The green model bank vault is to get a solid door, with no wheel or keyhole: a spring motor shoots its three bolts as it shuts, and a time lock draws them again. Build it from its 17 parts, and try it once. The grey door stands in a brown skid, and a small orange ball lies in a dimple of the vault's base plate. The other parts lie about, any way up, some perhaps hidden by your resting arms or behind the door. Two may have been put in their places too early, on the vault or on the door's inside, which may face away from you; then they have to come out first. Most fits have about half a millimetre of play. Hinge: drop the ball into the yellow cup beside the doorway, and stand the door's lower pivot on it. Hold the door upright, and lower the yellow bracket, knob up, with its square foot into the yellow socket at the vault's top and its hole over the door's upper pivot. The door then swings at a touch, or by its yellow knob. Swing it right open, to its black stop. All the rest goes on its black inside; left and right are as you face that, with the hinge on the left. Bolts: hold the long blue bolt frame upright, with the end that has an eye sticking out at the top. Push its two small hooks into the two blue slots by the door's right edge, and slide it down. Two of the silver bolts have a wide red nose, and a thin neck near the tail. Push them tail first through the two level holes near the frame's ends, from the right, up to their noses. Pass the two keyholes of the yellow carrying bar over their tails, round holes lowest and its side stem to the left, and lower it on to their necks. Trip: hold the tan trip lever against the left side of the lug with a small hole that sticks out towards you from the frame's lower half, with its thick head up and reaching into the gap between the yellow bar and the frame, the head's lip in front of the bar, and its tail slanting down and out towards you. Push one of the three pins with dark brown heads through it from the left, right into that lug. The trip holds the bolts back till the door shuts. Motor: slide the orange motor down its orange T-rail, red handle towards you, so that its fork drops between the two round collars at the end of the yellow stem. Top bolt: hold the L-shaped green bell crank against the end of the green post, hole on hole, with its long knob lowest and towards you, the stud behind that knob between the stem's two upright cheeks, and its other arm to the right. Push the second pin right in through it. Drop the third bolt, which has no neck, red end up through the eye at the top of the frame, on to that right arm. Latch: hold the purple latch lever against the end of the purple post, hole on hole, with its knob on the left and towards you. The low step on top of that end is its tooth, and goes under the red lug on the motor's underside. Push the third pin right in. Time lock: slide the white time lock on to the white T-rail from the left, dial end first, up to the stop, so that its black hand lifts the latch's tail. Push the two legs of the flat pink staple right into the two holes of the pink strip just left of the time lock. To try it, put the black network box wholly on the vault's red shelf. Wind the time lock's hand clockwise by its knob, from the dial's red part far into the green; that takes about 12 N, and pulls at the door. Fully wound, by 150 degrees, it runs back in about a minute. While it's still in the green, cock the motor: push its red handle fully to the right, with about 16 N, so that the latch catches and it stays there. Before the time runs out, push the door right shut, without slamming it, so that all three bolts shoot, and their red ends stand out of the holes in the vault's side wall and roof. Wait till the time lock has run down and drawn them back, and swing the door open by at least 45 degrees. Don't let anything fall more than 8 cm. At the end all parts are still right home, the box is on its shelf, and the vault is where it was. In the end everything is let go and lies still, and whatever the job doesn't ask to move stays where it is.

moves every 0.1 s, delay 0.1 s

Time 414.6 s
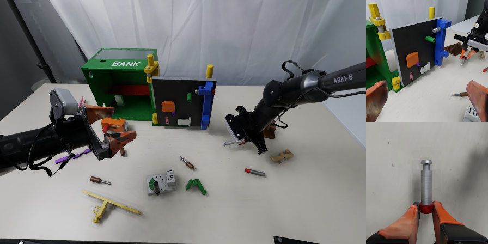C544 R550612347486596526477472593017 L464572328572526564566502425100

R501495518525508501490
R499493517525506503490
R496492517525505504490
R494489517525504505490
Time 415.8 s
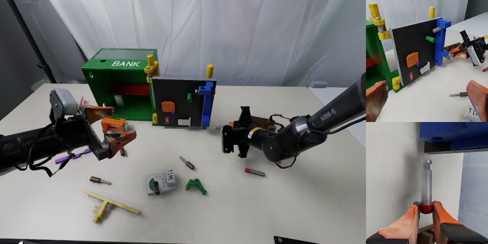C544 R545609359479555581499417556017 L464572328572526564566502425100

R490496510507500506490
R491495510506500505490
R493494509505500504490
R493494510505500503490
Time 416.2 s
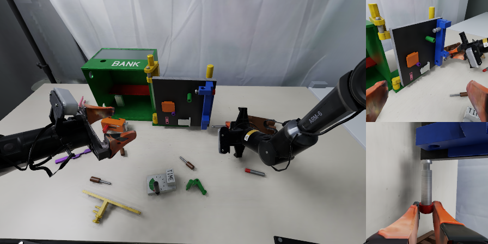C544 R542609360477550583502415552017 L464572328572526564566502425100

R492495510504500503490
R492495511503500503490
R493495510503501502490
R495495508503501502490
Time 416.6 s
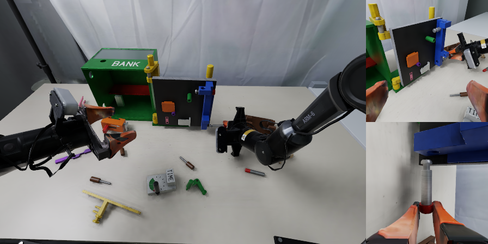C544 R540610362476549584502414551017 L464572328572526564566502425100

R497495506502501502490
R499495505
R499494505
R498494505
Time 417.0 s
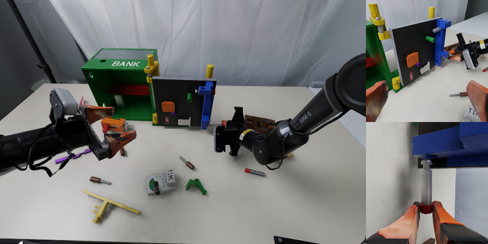C544 R539610362476549584503414551017 L464572328572526564566502425100

R498494505
R498494505
R499494505
R499494505
R499495504
R499496503
R499496503
R499496503
R499496503
R499496503
R499496503
R499497502
R500497502
R500497502
R499497502
R499497502
R499497502
R500497502
R500497502
R500497502
R499497502
R499497502
R500497502
R500497502
R500497502
R500497502
R499497502
R500497502
R500498501
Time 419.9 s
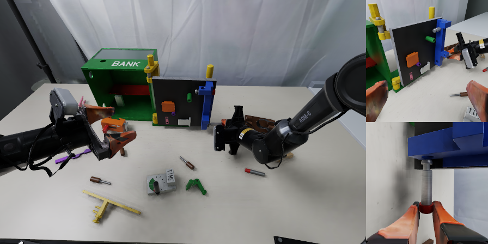C544 R539609363475548584504413550017 L464572328572526564566502425100

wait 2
R499499500
hold
R497499500
R495500500
R496500500
R497500500
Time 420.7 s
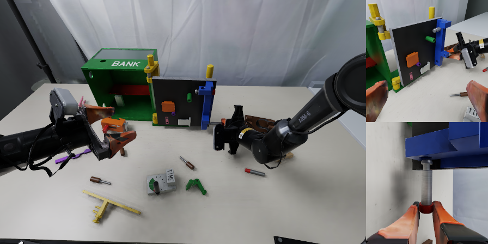C544 R538609363475547585504413549017 L464572328572526564566502425100

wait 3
R501501500
R503502500
R500502500
R497501499
R497501499
R498501500
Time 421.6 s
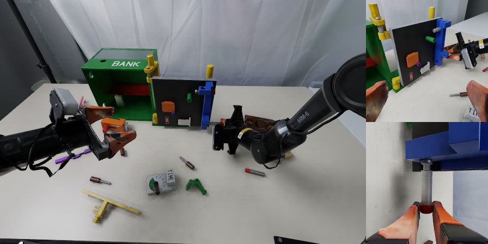C544 R538609363476547585505413549017 L464572328572526564566502425100

hold
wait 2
R498500499500500499490
R496499498500501497490
R494500499
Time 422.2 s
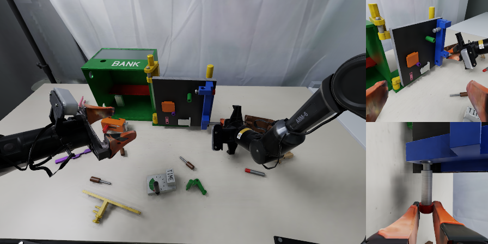C544 R537609363476547585504413549017 L464572328572526564566502425100

R494499499
R495500500
R496500499
R497500500
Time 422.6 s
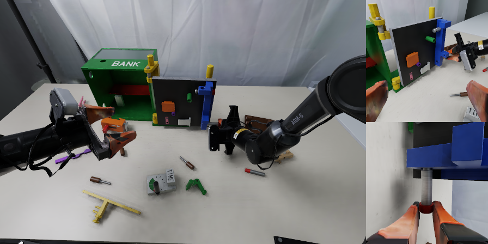C544 R536609363477547585503413549017 L464572328572526564566502425100

R496500500
R496500500
R495500500
R496500500
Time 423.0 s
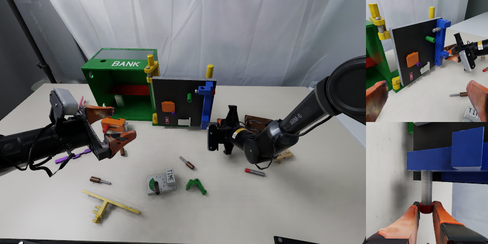C544 R535609363478547585503413549017 L464572328572526564566502425100

R495500500
R495500500
R495499500
R495499500
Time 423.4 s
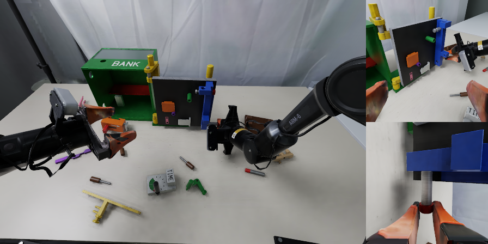C544 R535609363479547586504413549017 L464572328572526564566502425100

R495500500
R495500500
R495499500
R495499500
R495499500
R495499500
R495500500
R496500500
R496499500
R496499500
R496500500
R496499500
R500499500
R503500500500500499490
R505500500
R504500499
R503500499
R503500499
R503500499
R501500499
R499500498
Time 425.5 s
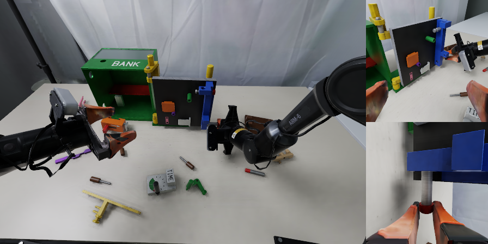C544 R535609363479547585503413549017 L464572328572526564566502425100

R498500498
R498500499
R498500499
R497500499
R496500499
R495500499
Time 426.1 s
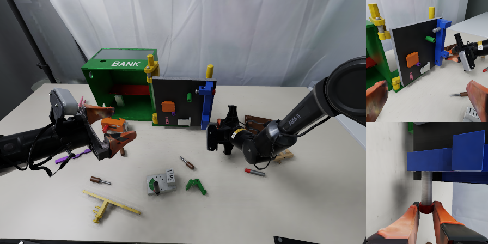C544 R535609363479547586503413549017 L464572328572526564566502425100

R495499499
R496500500
R496500500
R496500500
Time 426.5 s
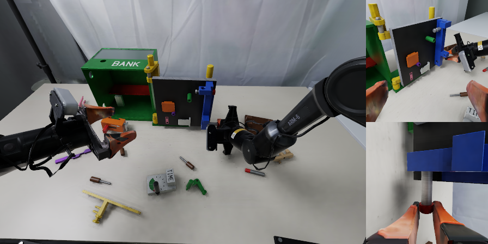C544 R535609363480547586504413549017 L464572328572526564566502425100

R495499500
R495500500
R496500500
R496500500
R496500500
R496500500
R496500500
R496500500
R496500500
R498499499500501499490
R500499498500502499490
R499499497
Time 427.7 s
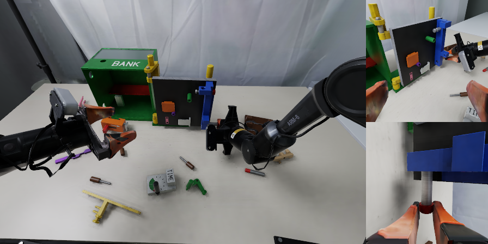C544 R535609363481548586504413549017 L464572328572526564566502425100

R499500497
R500501498
R506502500
R507502502
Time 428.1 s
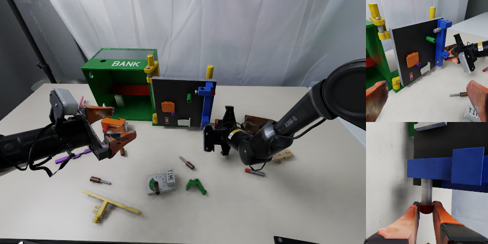C544 R533609362480547586502413549017 L464572328572526564566502425100

R507502502
R507502503
R508501503
R508500502
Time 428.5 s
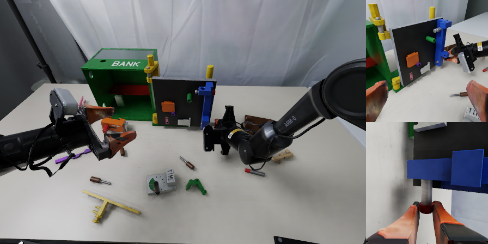C544 R533609363480547586502413549017 L464572328572526564566502425100

R508499501
R507499499
R506498498
R507499498
R507499497
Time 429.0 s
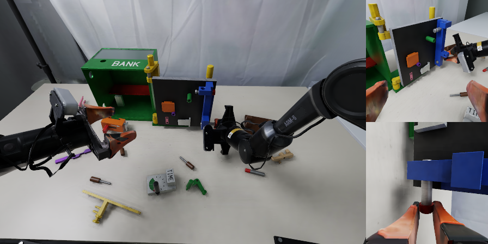C544 R532609363480548586502413549017 L464572328572526564566502425100

R509500499
R510501500500503500490
R507501499
R503500499
R503500499
R503500500
R505501500
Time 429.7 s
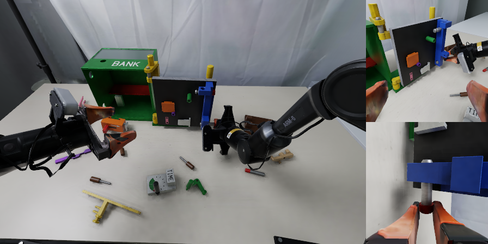C544 R532609362480548586501413549017 L464572328572526564566502425100

R507501500
R507501500
R507501501
R507501501
R507501500
R507501500
R507501501
R507501501
R507501500
R507501500
R507501501
R507501501
R504500500500501500515
R501500500500500500515
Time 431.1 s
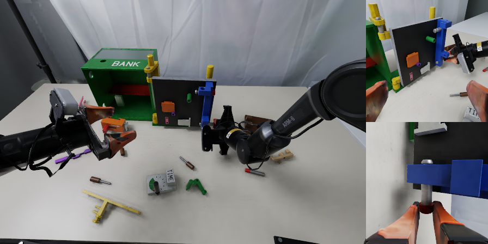C544 R531609362480548586501413549018 L464572328572526564566502425100

R501501500500500500512
R502501499
R504502499
R505503499
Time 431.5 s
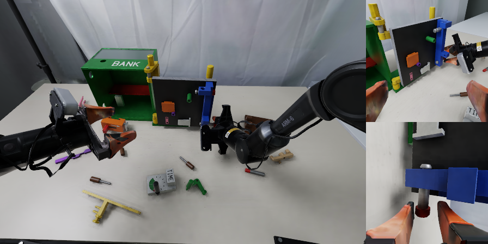C544 R530608363479547586501412548031 L464572328572526564566502425100

R506503499
R506503499
R507503499
R507503499
R505502499
R505502499
R505503499
R505503499
R505502499
R505503499
R505503499
R505503499
R505503499
R505502499
R505502499
R504502499
R504502499
R504502499
R504502499
R504502499
R504502499
R504502499
R504502499
R502501499
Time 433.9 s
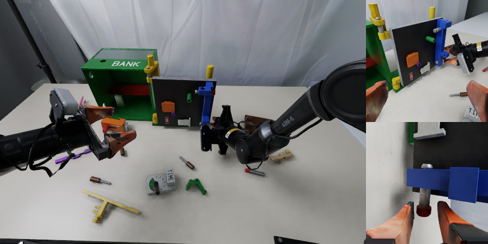C544 R531608362480547586501413549031 L464572328572526564566502425100

hold
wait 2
R507500500
R512500500
R512499500501501500500
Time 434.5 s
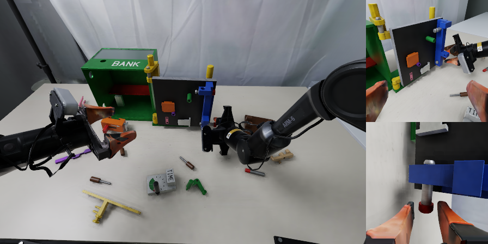C544 R532609362480548585501413549031 L464572328572526564566502425100

R510498500
R508497501
R508497501
R507496500
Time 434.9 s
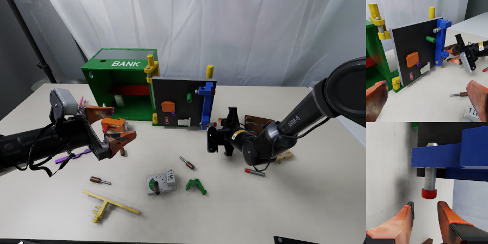C544 R537610362482548586501413549031 L464572328572526564566502425100

R503496499501499501469
R499495498501499501469
R497494498501499501483
R497494498
